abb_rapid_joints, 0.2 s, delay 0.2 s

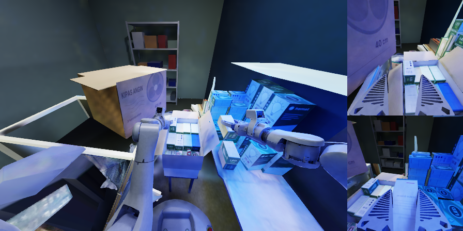R joints -79 -40 33 -147 70 -55 -24, 532 -316 327, 90 9 -44, 10 -100 0, 71. L joints 48 -14 17 -130 32 78 -17, 627 83 252, 83 -13 -55, -15 -99 0, 91. Base. Camera 51 25 716, 81 0 -58, 0 -100 0
T_ROB_R: MoveAbsJ [-78.6,-39.6,32.9,-147.2,70.2,-55.4,-23.9], vmax, fine, tool0;
T_ROB_R: g_MoveTo 71.0;
T_ROB_L: MoveAbsJ [47.8,-14.3,16.5,-130.4,31.6,77.7,-16.6], vmax, fine, tool0;
T_ROB_L: g_MoveTo 91.1;
Set_base [0.0,0.0,0.0];

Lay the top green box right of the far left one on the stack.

T_ROB_R: MoveAbsJ [-86.1,-36.8,37.6,-148.1,67.1,-54.1,-19.9], vmax, fine, tool0;
T_ROB_R: g_MoveTo 67.9;
T_ROB_L: MoveAbsJ [41.3,-18.1,13.4,-118.1,30.5,74.3,-14.0], vmax, fine, tool0;
T_ROB_L: g_MoveTo 92.0;
